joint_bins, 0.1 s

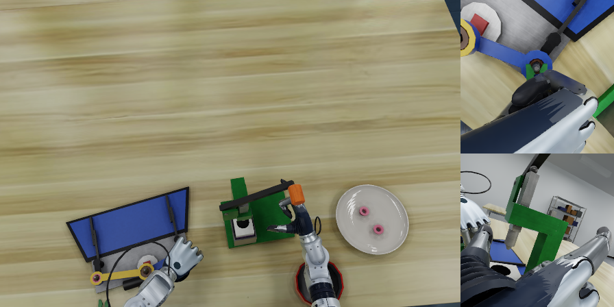R joints -19 -3 -2 40 3 -50 16, 335 -50 172, 18 94 28, 90 -27 34, 92, tips 24 40 136, 26 154 125, -1 78 86, -15 79 84, -29 84 78. L joints 7 58 -12 -23 58 -18 -16, 240 159 65, 10 4 -99, 76 -65 6, 13, tips -3 86 129, -7 113 130, 4 82 83, 18 84 81, 32 88 73. Camera 71 45 1030, 43 0 -90, -5 -100 -2

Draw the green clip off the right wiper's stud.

128 128 128 128 128 128 128 255 128 128 128 128 128 128 128 128 128 128 128 128 128 128 128 130 127 128 125 129 130 126 0 128 128 128 128 128 128 128 128 128 128 128 128 128 128 128
